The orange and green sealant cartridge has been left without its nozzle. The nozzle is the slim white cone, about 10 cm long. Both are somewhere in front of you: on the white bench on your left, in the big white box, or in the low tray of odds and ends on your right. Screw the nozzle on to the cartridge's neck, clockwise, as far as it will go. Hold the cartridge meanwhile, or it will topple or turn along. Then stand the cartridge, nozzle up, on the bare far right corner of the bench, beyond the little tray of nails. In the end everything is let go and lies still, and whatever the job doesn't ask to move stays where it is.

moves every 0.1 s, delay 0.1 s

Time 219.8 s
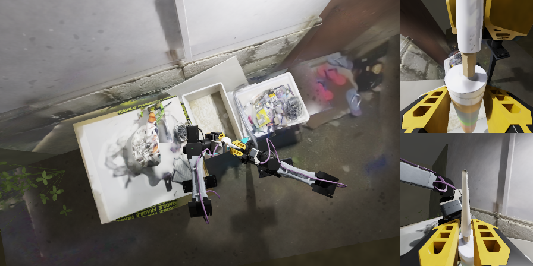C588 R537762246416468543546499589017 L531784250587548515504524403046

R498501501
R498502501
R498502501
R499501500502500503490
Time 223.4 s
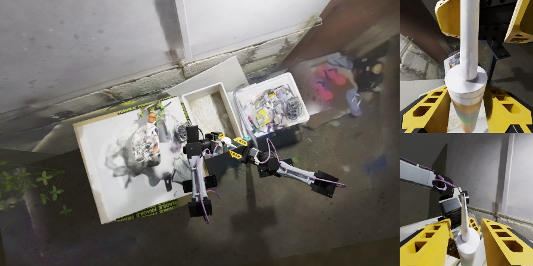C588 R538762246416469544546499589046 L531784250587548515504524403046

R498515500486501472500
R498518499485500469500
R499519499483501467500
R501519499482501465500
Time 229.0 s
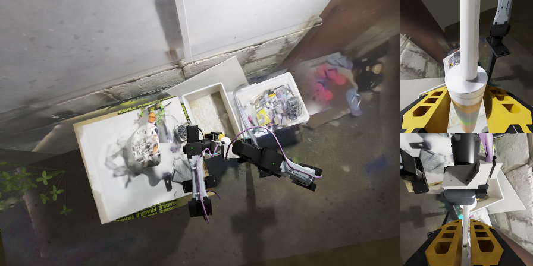C588 R537760245463590521501478598008 L530785250585550515503524403046

R500501500502496499493 L502495500
R499502500 L501497500
R499502500 L501497500
R499502500495510502493 L501497500
R499502500490520504493 L501497500
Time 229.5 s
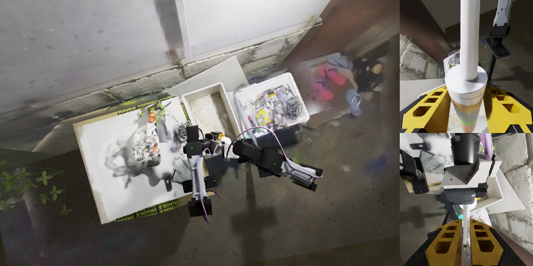C588 R537760245462590521500477597008 L530785250586549515503525403046

R499503500486529506493 L501497500
R499503500484535507493 L501497500
R499503500486529506493 L500497500
R499503500490520504493 L500498500
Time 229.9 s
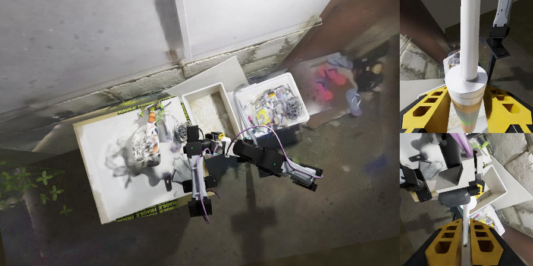C588 R538760245462590521519485597008 L531785250586549515503524403046

R499503500493514502493 L500498500
R499504500494511501493 L500498501
R499504500495509501493 L500498500
R499504500495508501493 L500498501
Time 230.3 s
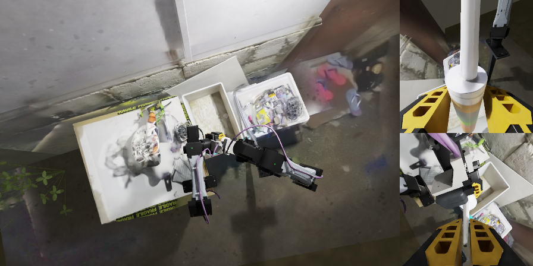C588 R538760245462590521527489596008 L531785250586549515503524403046

R499504500495508501493 L500498500
R499504500495507501493
R499504500496507500538
R499504501496507500538
R499504501496506500525
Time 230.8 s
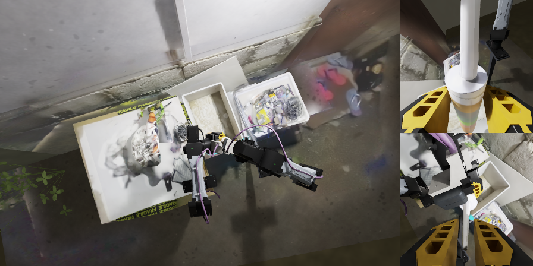C588 R538760245462590521530490595032 L531782250588545515504524403046

R497502501498503500500 L496514501498500506490
R498500501 L494520502497500507490
R499497500500500501500 L494520502497500507490
R504486499502499505500 L494520502497500507490
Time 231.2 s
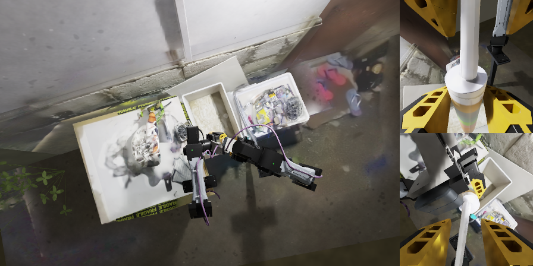C588 R538761245464591520535493593045 L532779250589542516505527404046

R507476498503499508500 L495518500497500507490
R517468503505502511500 L495512503498497505490
R526460508506506514500 L495507506499495503490
R539463521506514514500 L492499518501488500490
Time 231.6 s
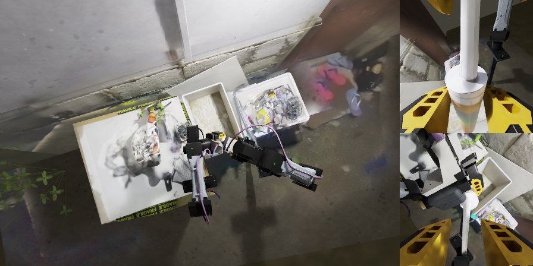C588 R540759245463590522537493593045 L531783250587546515504525403046

R547473531505520511500 L489492529502482498490
R554489537504526507500 L483484542504474496490
R556502538503528504500 L479476551506469494490
R552505533503527503500 L477471558508464493490
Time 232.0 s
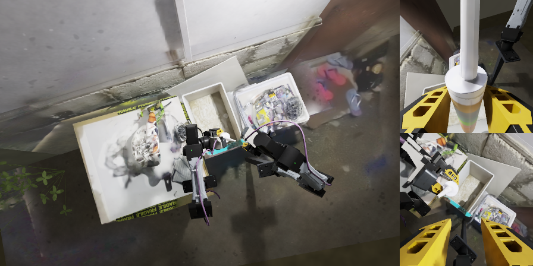C588 R556754255463587534559494580045 L529783257584546528520522405046

R545500529505524505500 L475466563509462492490
R531494522507517506500 L470463567511459491490
R520491517508512505500 L466458569513457491490
R508487512509506505500 L456458566516454491490
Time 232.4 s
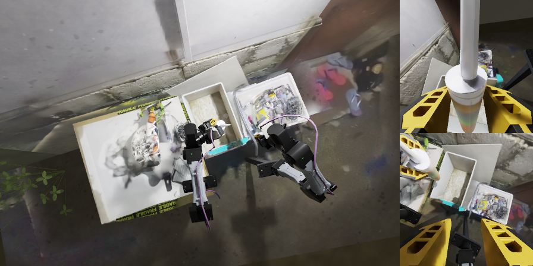C588 R572759262473588539578496562045 L522780272572542555553519417046

R502487509509503504500 L448458563517452491490
R500487508508501504500 L438462559518449491490
R500486508508500504500 L430464556519447491490
R500486507508500504500 L423465554520446491490
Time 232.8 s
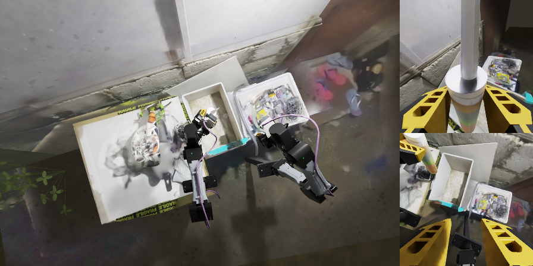C588 R573760263474588540580496560045 L511778286546537581583516446046

R500486507508500504500 L418464551521445492490
R500488505508499503500 L418463544522447493490
R500491504506499502500 L417462537524449494490
R500495504503499500500 L419462528525453496490
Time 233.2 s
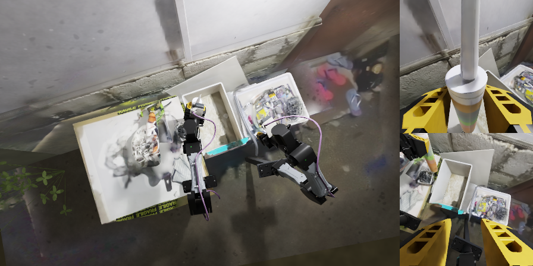C588 R573757264471585545581496559045 L493784299508537593598512486046

R500499503 L420462521527457497490
R500501502 L425464515527462499490
L430468510527466500490
L442473507526472501490
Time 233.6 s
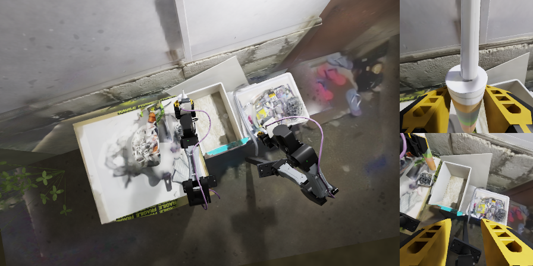C588 R573756264471584546581495559045 L476791304479535591598509519046

L452479504524476502490
L466480502522482502490
L474477502522485503490
L479469502522488504490
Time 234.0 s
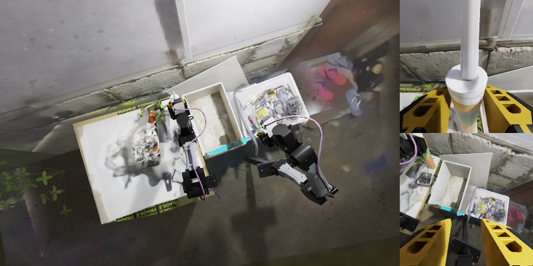C588 R573756265472584546580495559045 L467798305467532589594507533046

L480472501519489503490
L481472499517489503490
L482473499515489503490
L482473498515490503490
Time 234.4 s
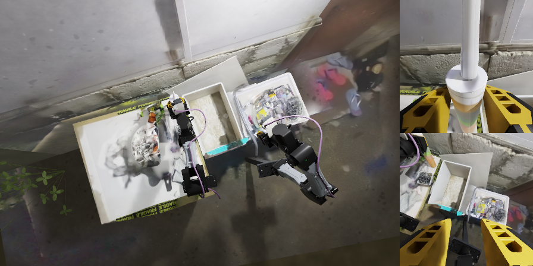C588 R573756265472584546580495559045 L466798306465527590594506534046

L482473498514490502490
L482473498514490502490
L482473499514490502490
L484473499514491503490
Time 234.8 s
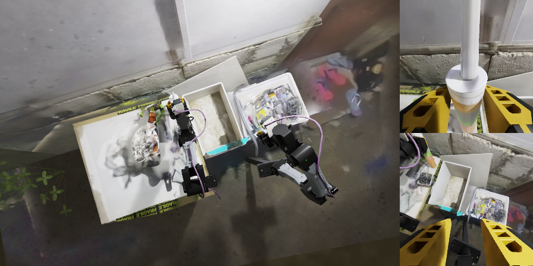C588 R573756265471584546580495559045 L466798306464526590593505536046

L487473500513492503490
L491474501512494503490
L495474503511497503490
L498477503510499503490
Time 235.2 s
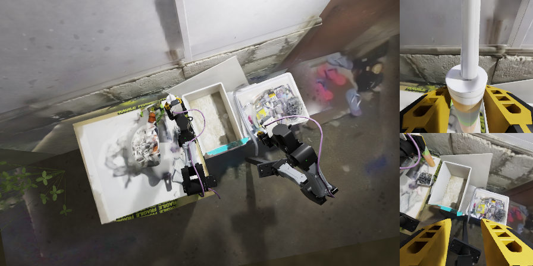C588 R573756265471584546580495559045 L462796305457522588590504543046

L500481503507500502490
L501486503505501501490
L501491502503501501490
L502494502
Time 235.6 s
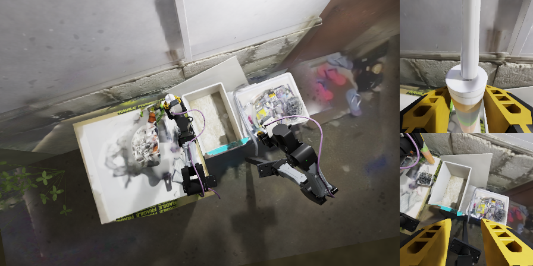C588 R573756265471584546580495559045 L462792305456517588590503544046

L502495502
L502497501
L502498501
L502498501
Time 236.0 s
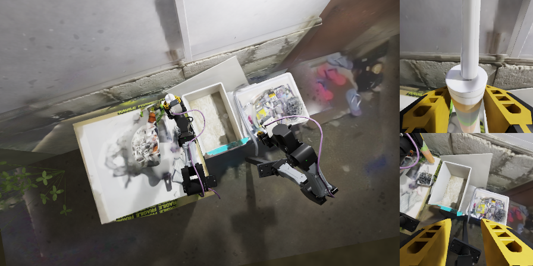C588 R573756265471584546580495559045 L462792306456515588590503544046

L502498501
L501498501
L501498501
L501498501
L501498501
L501498501
L501501501
L500503501
L500506500
L500509501
L501512501
L501514500
L501518500
L501520499
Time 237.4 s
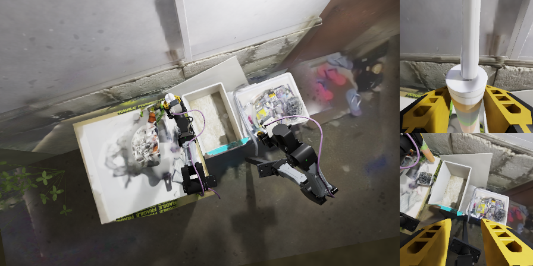C588 R573756265471584546580495559045 L461791306456513589590502544046

L501523498
L501522497497500499490
L501523497497500499490
L501523497497500499490
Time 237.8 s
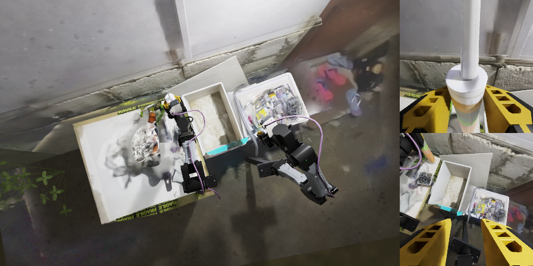C588 R573756265471584546580495559045 L461793306456513589590502544046

L501525497
L501524496497500499490
L501523496497500499490
L501521496
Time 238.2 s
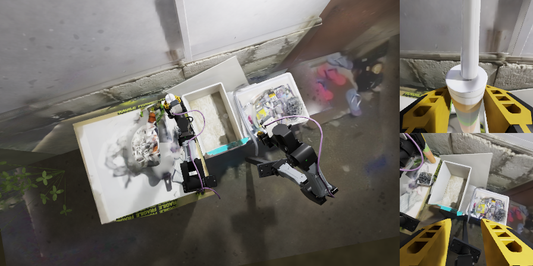C588 R573756265471584546580495559045 L461795307456513589590502544046

L501519496
L502518496
L502518496497500499490
L501517496497500499490
